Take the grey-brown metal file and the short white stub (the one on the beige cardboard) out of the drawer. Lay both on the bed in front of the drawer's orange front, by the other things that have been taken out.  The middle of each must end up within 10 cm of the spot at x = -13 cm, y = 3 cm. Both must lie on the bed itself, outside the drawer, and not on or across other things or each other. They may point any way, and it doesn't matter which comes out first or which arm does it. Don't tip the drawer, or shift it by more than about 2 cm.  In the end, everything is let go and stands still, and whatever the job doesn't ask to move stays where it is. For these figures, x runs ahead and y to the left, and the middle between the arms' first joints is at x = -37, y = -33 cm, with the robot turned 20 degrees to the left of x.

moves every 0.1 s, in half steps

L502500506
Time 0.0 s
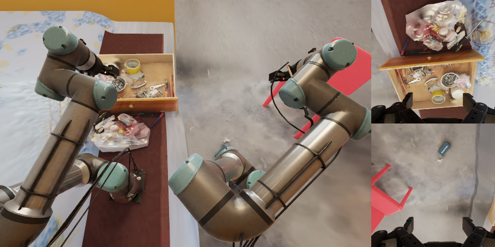C561 R603652383507586551400503507088 L418658396501589546400497507087

L507498519497498499500
L514498542495496498500
L525498570490494497500
L534502600486490497500
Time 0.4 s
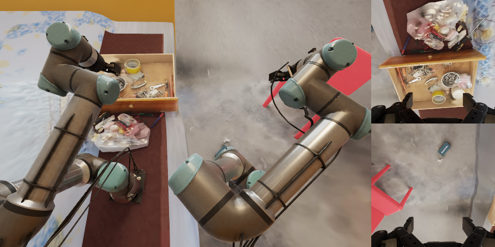C561 R603652383507586551400503507088 L419658399501589545400498506087

L545512633484488498500
L552526662480486497500
L558544690477484496500
L561568714474482495500
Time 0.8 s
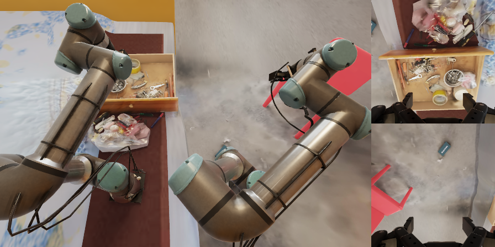C561 R603652383507586551400503507088 L425661418500593537400499500087

L561596732474478495500
L547584683479484495500
L544608689479482495500
L541636696477482496500
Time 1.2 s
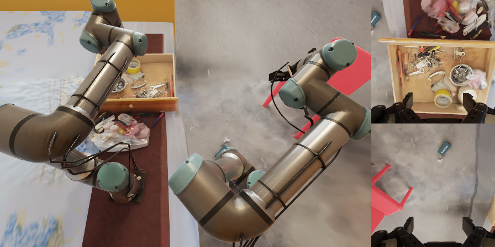C561 R603652383507586551400503507088 L432671443499596527400501493087

L540670712474478495500
L530644668480482497500
L528670669480482497500
L523692665478482498500
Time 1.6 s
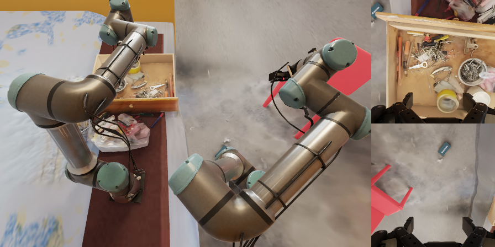C561 R603652383507586551400503507088 L436690465499598518401501485087

L517656628482486498500
L513680630481484496500
L509694623481484496500
L505712620481482496500
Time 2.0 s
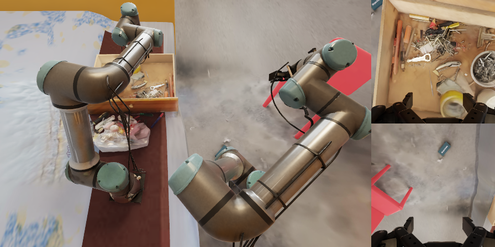C561 R603652383507586551400503507088 L438711481499599510402501478087

L504716610481482496500
L500704594482484498500
L498674574484486498500
L498632550489490498500
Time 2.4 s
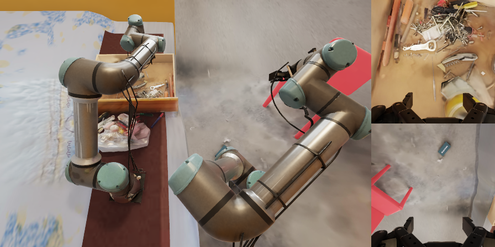C561 R603652383507586551400503507088 L438735493499600503404500472087

L497586531493494498500
L498552518
L497526510
L498514505
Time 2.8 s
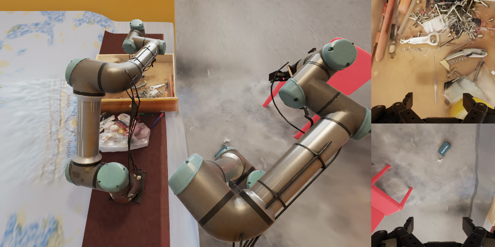C561 R603652383507586551400503507088 L438743495500600500405500470087

L499506503
L499504503
hold
hold
L500514500500498500460
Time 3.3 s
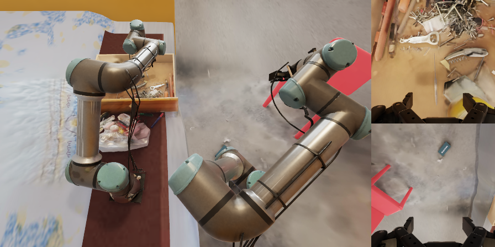C561 R603652383507586551400503507088 L438743496500600500405500470087

L500524500500496500460
L502534499500496500460
L501540497
L501540497500496500460
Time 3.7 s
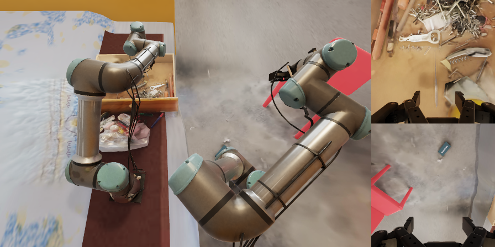C561 R603652383507586551400503507088 L438746496500600500405500469057

L501538497500496500460
L503534497500496500467
L503532497500496500470
L503530497498496501473
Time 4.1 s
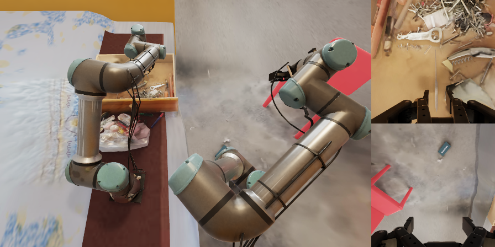C561 R603652383507586551400503507088 L438750496500600501406500467027

L504528499498498501483
L502524499
L502522499500498500500
L502520499
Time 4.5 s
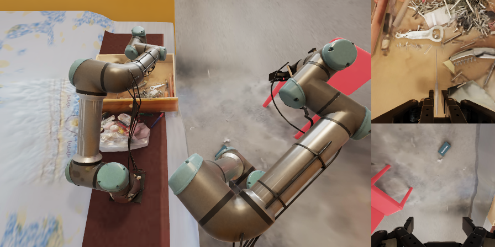C561 R603652383507586551400503507088 L439753496500600500406500466017

L502518499
L501516497
L501516497
L501514497
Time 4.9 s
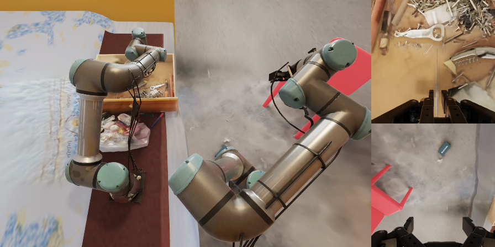C561 R603652383507586551400503507088 L439755496500600501406500466017

L501514497
L502512499
L502512499
L502512499498498501500
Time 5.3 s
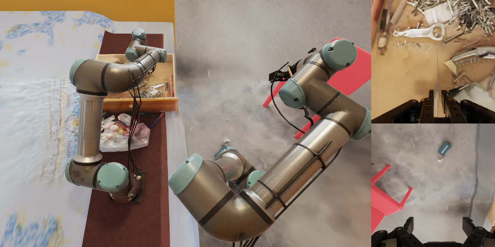C561 R603652383507586551400503507088 L439756495500600501406500465017

L502510499
L501510497
L502508499
L500508500
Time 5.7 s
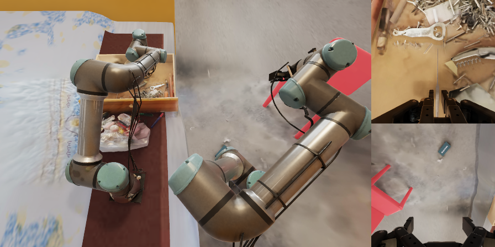C561 R603652383507586551400503507088 L439757495500600500406500465017

L500510500
L500508500
L500508500
L500506500
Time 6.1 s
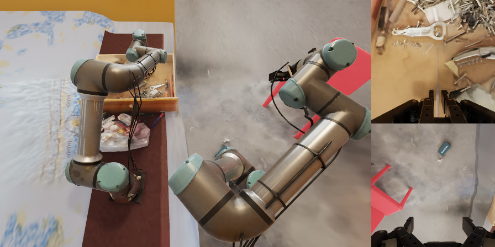C561 R603652383507586551400503507088 L439758495500600500406500465017

L500506500
L500506500
L499506498
L499504498
hold
hold
hold
L500502500
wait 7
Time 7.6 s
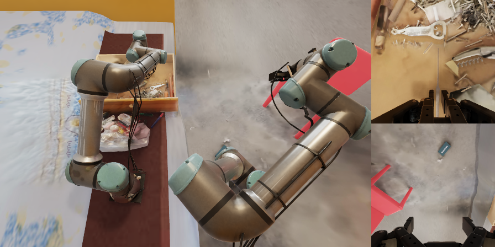C561 R603652383507586551400503507088 L439758495500600500406500465017

L499500498500500500483
L499500498500500500483
L499500498500500500483
hold
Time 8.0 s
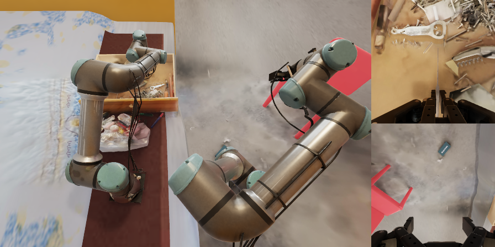C561 R603652383507586551400503507088 L439758496500600500406500465008

L501500497500500500490
L501500497500500500494
L501492497500500500494
L501486497500500500494
L501474497
L501462497
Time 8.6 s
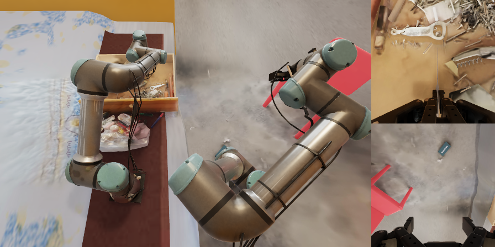C561 R603652383507586551400503507088 L439758495500600500406500465005

L502452499
L501448502
L501458502
L501470502
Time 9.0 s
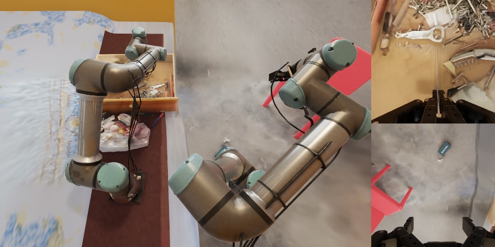C561 R603652383507586551400503507088 L439754495500600500406500465005

L501480502
L501486502
L501490502
L502494499
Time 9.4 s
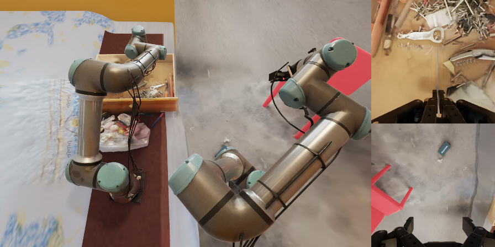C561 R603652383507586551400503507088 L439751495500600500406500465005

L502498499
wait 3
L499504498
L499504498
L499504498
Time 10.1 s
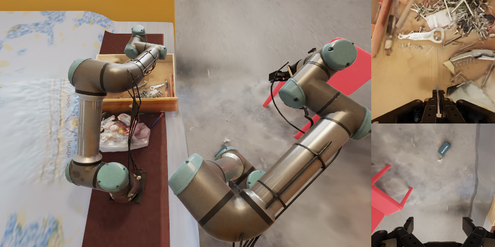C561 R603652383507586551400503507088 L439751495500600500406500465005

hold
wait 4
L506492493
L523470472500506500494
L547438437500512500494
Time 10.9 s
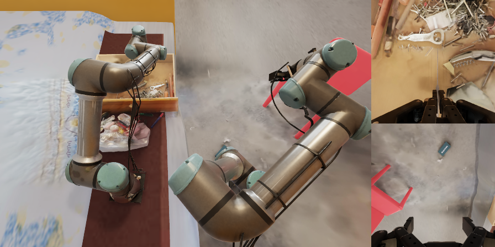C561 R603652383507586551400503507088 L440750494500600500406500465005

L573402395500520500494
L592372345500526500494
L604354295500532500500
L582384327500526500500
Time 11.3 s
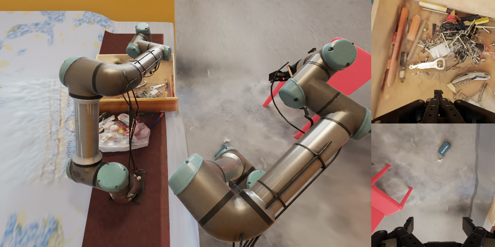C561 R603652383507586551400503507088 L450736478500600500403500474000

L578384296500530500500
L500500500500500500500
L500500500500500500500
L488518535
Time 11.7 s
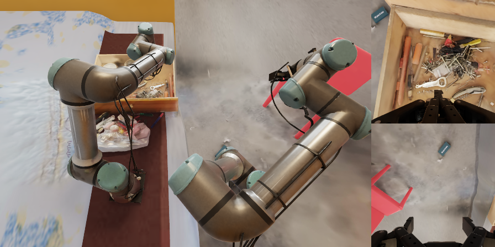C561 R603652383507586551400503507088 L454729468500600501402500480000

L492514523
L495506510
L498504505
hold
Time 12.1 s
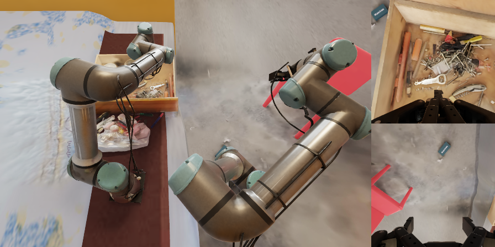C561 R603652383507586551400503507088 L454731470500600501402500479000

hold
hold
L500500500500500500535
L500498500500500500535
L500498500500500500535
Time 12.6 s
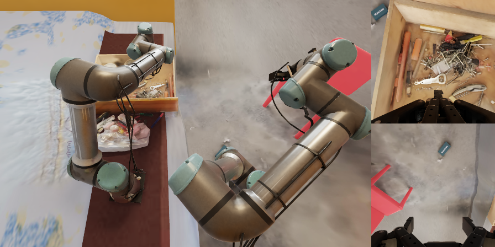C561 R603652383507586551400503507088 L454731470500600501402500478003

L500498500500500500535
L500498500500500500527
L500498500500500500512
hold
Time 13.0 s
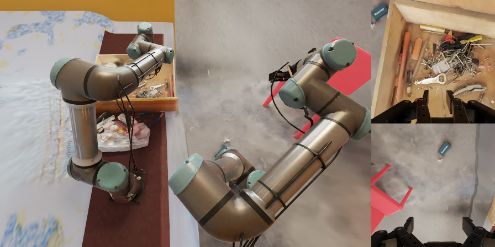C561 R603652383507586551400503507088 L454730470500600501402500478035

hold
L486522531500496500500
L454576597500484500500
L416636656500474500500
L424626643500476500500
L421630635500478500500
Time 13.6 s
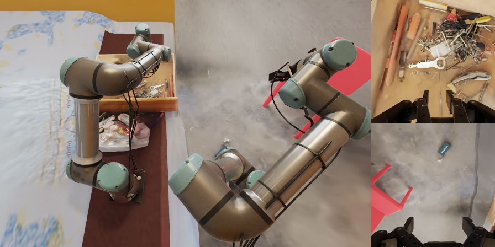C561 R603652383507586551400503507088 L447742484500600501404500471035

L443592591500484500500
L462562557500490500500
L477536530
L489520515
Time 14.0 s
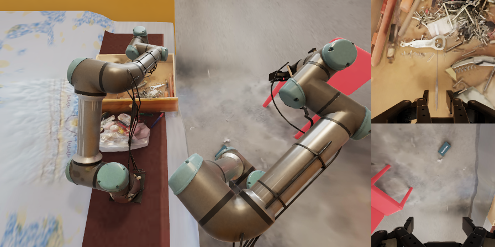C561 R603652383507586551400503507088 L441750492500600500406500466035

L496510506
L499506503
hold
hold
hold
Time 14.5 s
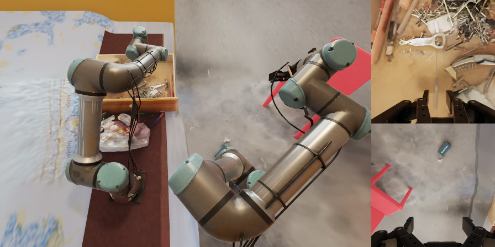C561 R603652383507586551400503507088 L441751493500600500406500466035

L501508497500500500482
L500512496500500500482
L502516493500500500482
L503518492
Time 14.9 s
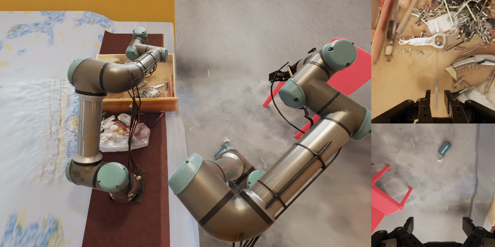C561 R603652383507586551400503507088 L441752493500600501406500465022

L503518492498502501489
L505518492
L505516492
L503514492
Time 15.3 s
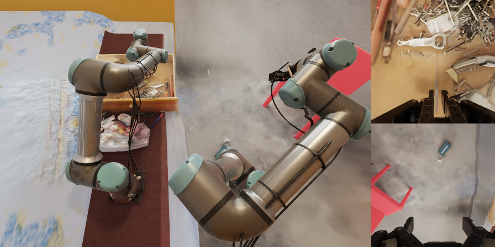C561 R603652383507586551400503507088 L441754492500600500406500466017

L502514495
L502512495
L501512497
L501512497
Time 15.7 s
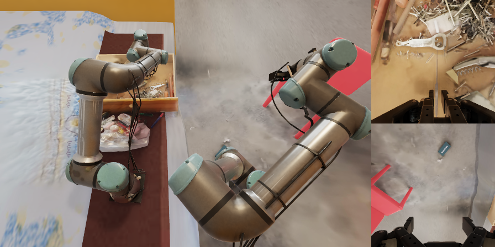C561 R603652383507586551400503507088 L441755491500600500406500466017

L501512497
L501510497
L501510497
L501508497
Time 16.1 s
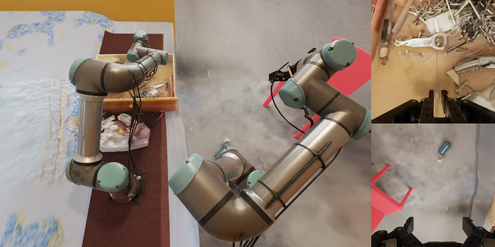C561 R603652383507586551400503507088 L441756491500600500406500466017

L502508499
L502508499
L502508499
L502510499
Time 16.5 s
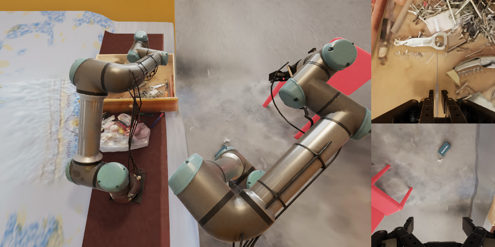C561 R603652383507586551400503507088 L441757491500600500406500466017

L501508497
L501508497
L501508497
L501506497
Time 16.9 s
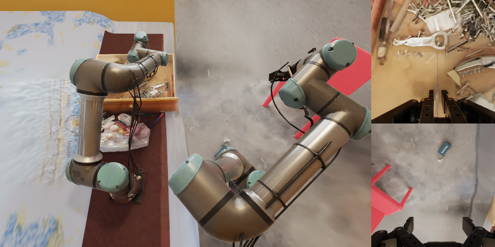C561 R603652383507586551400503507088 L441758491500600500406500466017

L501504497
L501504497
hold
hold
hold
hold
hold
L500502500
hold
hold
hold
hold
L500502500
L500504500
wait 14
L500502500
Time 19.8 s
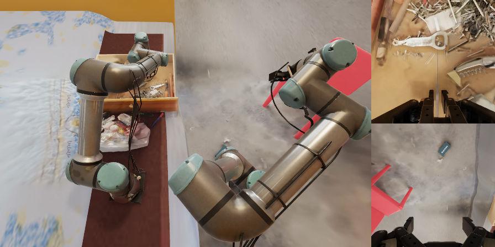C561 R603652383507586551400503507088 L441759491500600500406500466017

L500502500500500500483
L500500500500500500483
L500500500500500500483
hold
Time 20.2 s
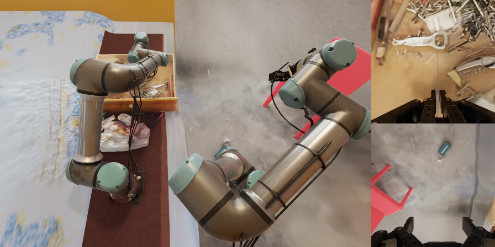C561 R603652383507586551400503507088 L441759491499600500406500466007

L502500499500500500490
L501500497500500500495
L501494497500500500495
L501486497500500500495
L501474497
L500462500
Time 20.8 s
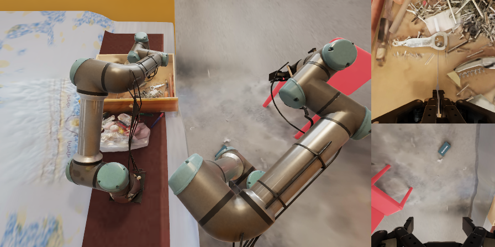C561 R603652383507586551400503507088 L441758491499600500406499466005

L501452502
L500448504
L501458502
L501468502
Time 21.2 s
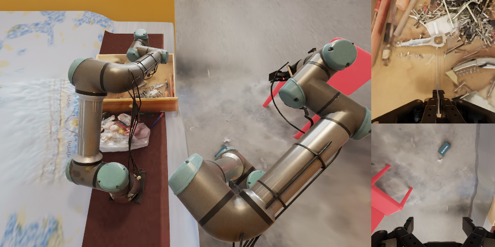C561 R603652383507586551400503507088 L441754491499600500406499466005

L501478502
L501486502
L501488502
L501490502
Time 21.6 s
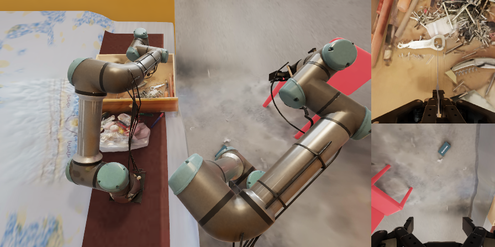C561 R603652383507586551400503507088 L441752491499600500406499466005

L501492502
L501492502
L501492502
L501492502
L501492502
L501492502
L501494502
L501496502
hold
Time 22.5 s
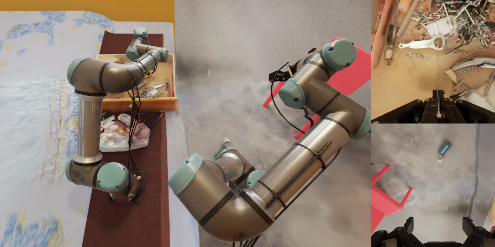C561 R603652383507586551400503507088 L442751491499600500406500466005

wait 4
L503494492
L519472471500506500495
L540440437500510500495
L563404397500518500495
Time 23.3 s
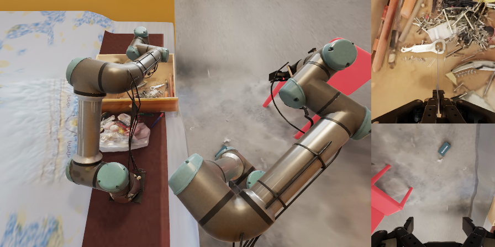C561 R603652383507586551400503507088 L444748488500600500405500468005

L580372351500524500495
L590350305500530500495
L570380336500526500495
L567380307500530500495
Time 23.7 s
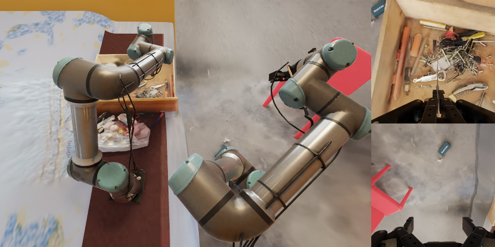C561 R603652383507586551400503507088 L454732469500600501402500478005

L557384281500532500495
L542412319500526500495
L536414291500528500495
L523426275500530500495
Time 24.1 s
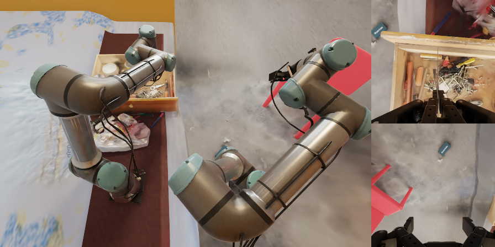C561 R603652383507586551400503507088 L460719446500600501401500490005

L511438254498534501495
L504456304498528501495
L493472310498526501495
L485484328500524500495
